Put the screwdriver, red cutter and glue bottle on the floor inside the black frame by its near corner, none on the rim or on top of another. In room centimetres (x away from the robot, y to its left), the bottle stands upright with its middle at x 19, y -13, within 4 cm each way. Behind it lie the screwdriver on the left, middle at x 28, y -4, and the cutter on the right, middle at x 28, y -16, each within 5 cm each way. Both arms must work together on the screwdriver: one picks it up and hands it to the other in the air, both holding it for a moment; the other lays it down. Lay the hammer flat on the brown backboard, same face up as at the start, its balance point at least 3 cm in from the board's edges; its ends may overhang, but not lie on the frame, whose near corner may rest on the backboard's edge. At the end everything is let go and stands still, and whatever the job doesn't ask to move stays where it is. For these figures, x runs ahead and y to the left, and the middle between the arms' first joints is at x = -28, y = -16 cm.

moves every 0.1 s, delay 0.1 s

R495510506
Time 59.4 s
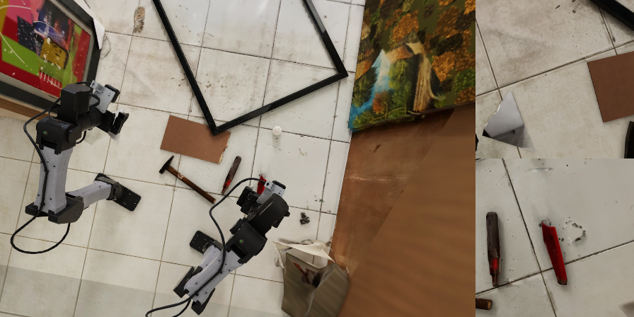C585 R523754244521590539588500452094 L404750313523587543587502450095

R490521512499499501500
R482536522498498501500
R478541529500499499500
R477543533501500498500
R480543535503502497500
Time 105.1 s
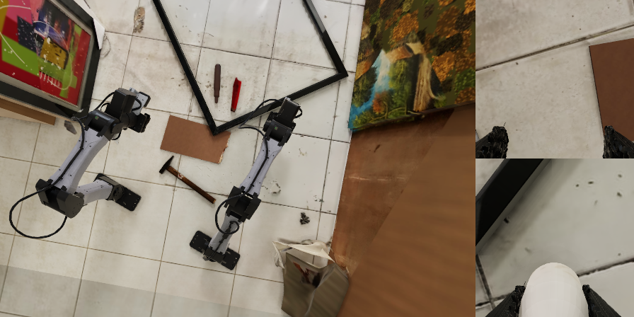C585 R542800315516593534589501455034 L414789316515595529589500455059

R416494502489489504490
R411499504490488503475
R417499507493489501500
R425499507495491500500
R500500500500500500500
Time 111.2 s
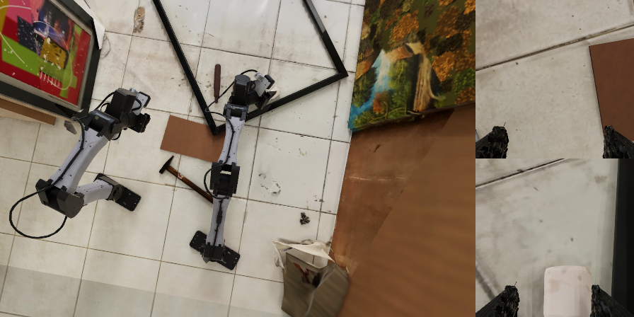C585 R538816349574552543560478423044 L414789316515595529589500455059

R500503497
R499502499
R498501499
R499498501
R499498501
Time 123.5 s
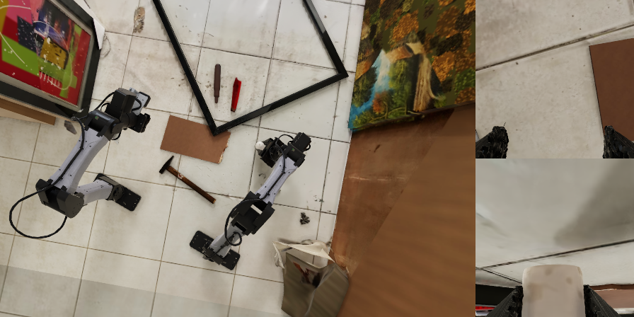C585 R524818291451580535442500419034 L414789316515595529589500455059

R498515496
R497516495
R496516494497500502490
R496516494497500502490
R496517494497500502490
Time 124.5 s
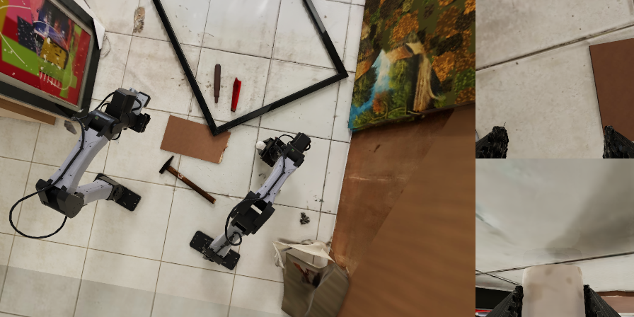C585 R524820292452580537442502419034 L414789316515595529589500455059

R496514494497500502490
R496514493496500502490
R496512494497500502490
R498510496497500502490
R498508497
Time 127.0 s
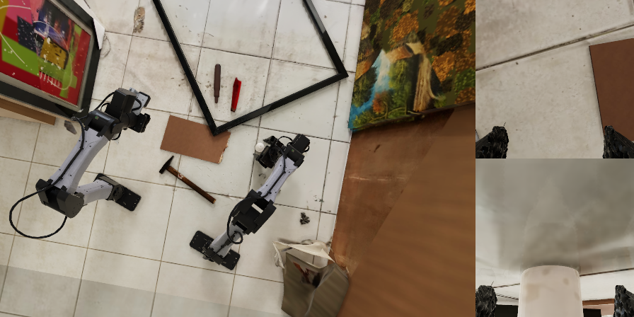C585 R524821290452581533441499419070 L414789316515595529589500455059

R499449498503485479506
R496462496506478478506
R495478492506473479500
R497487491506471479500
R497490491506469478500
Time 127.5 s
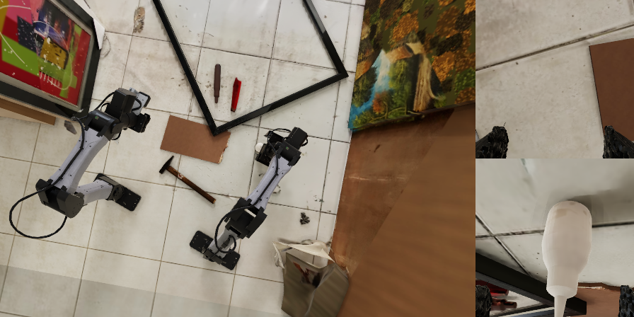C585 R525810291465589530462516409076 L414789316515595529589500455059

R497488492507468478500
R498484495509467477500
R500483498510467476500
R502483499510467475500
R504483501510466475500
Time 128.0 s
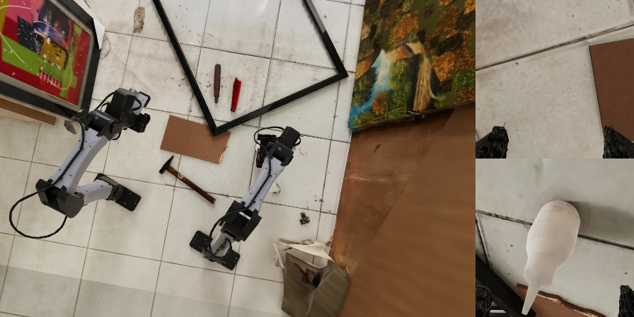C585 R522809287474594524502525403076 L414789316515595529589500455059

R505483503509466475500
R506483503509466475500
R506482503508466475500
R506481502508466475500
R506480503507466475500
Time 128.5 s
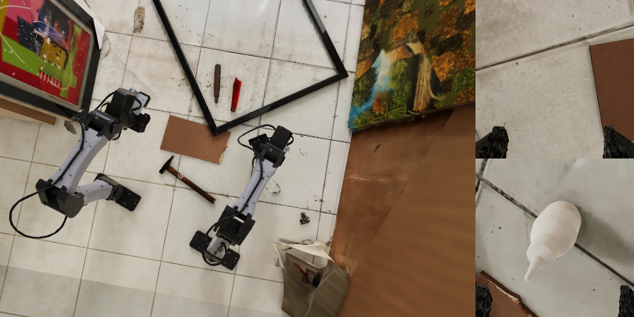C585 R521807286486597521545525414076 L414789316515595529589500455059

R506480503507466475500
R507479504506466474500
R507479504505466474500
R508478505505466474500
R508478505505466474500
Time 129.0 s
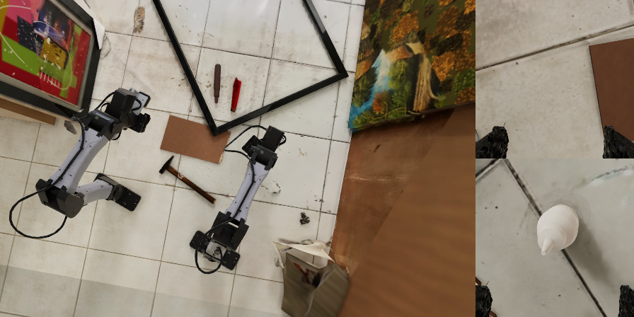C585 R521804285499598520579513440076 L414789316515595529589500455059

R508480505505475480500
R508482507506484485500
R508484508506491489500
R506486507506495492500
R505486507506497493500
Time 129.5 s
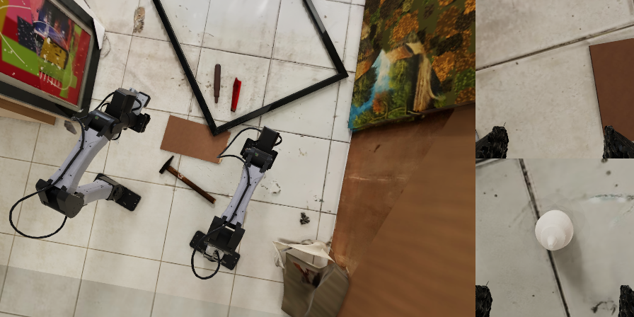C585 R522803284506598520590503457076 L414789316515595529589500455059

R505485507506498493500
R504486507505498494500
R502490505504499496500
R501497503
hold
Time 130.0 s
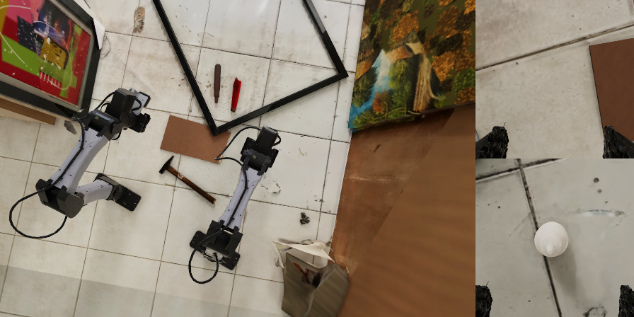C585 R523799286512596526591500460076 L414789316515595529589500455059

hold
hold
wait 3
R501517503
R502532507
R504547511
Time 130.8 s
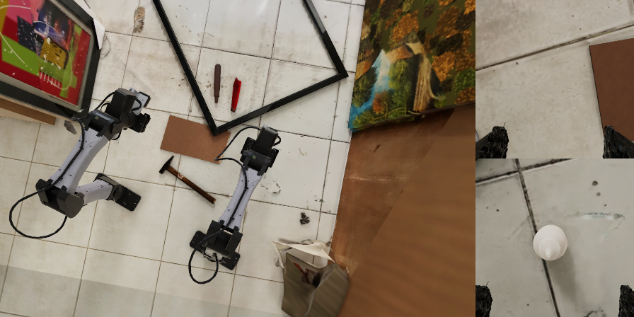C585 R523802286512596526591500459076 L414789316515595529589500455059

R505557516
R506556517
R505549515
R504532513
R504522511
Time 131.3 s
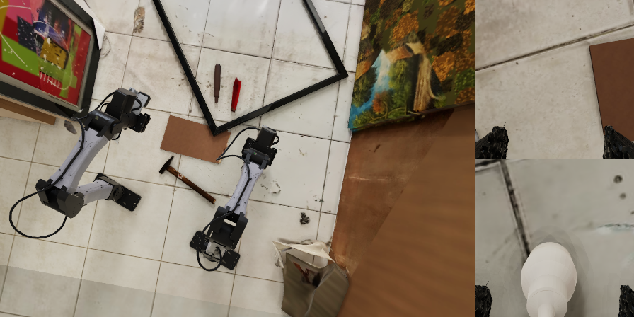C585 R524817290512596526592499460076 L414789316515595529589500455059

R502517507
R500517503
R499517500497500502500
R499517499496500502500
R498517499496500502500
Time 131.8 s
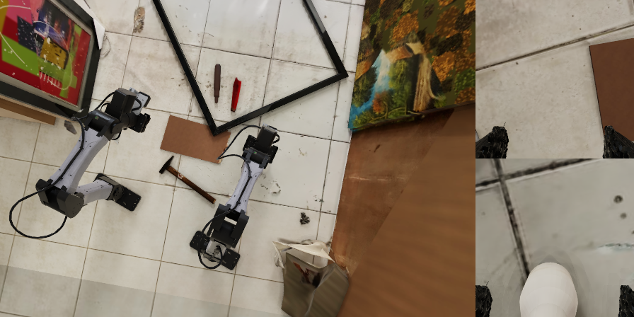C585 R525818292513595528592499460076 L414789316515595529589500455059

R499516499497500502500
R499512500498500502460
R500505501499500501460
R500501501500500501460
R500500501500500501464
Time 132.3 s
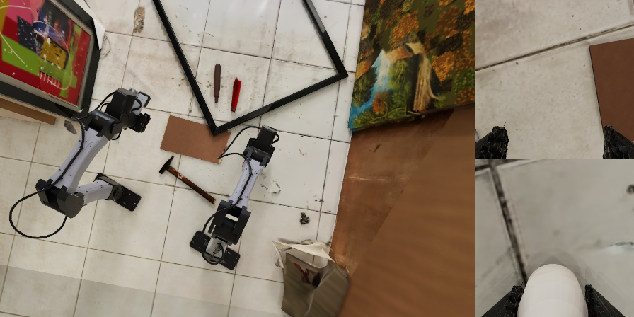C585 R525822291512596525592499460034 L414789316515595529589500455059

R500499501501500501467
R500499501501500500467
R500499501500500500467
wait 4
R500483501
R500468501
R492449507500499500490
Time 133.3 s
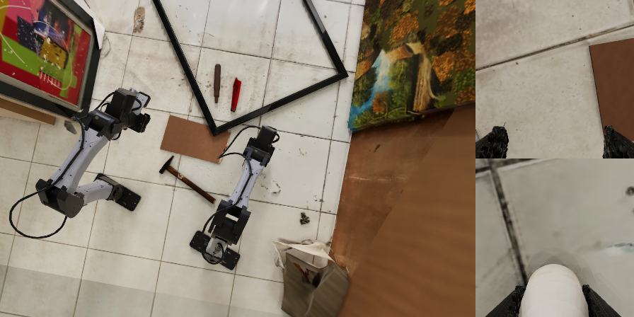C585 R525819292512596526592499460034 L414789316515595529589500455059

R483438509500498501490
R462448521499495501490
R445465529497493502490
R434486535495493502490
R434504536492493502490
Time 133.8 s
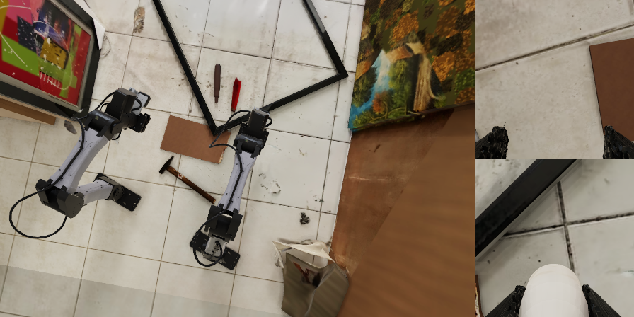C585 R511800309509594534596501470034 L414789316515595529589500455059

R440514533491495501490
R446514533493496500490
R457521526495498499490
R466531519495499498490
R483538505495501498490
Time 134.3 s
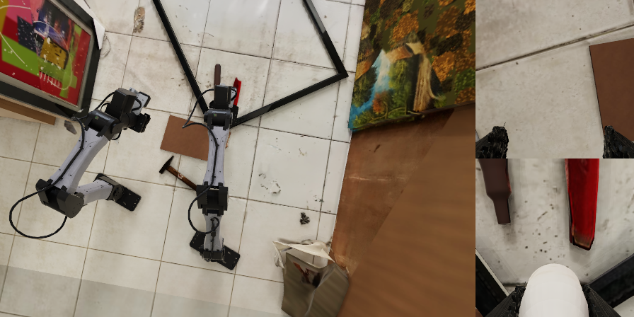C585 R486808326504595531598502482034 L414789316515595529589500455059

R497538500496503498490
R506526498499504498490
R507517501501504498490
R508512502501503498490
R507509502501503498490
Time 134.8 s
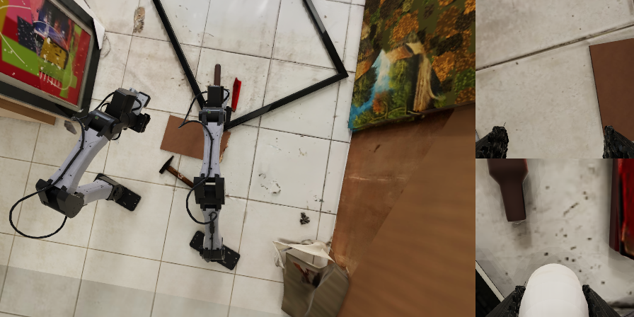C585 R484818326503596527598501483034 L414789316515595529589500455059

R508511500500503498490
R507513498499503498490
R507512496499503498490
R507510496499503498490
R507508496499503498490
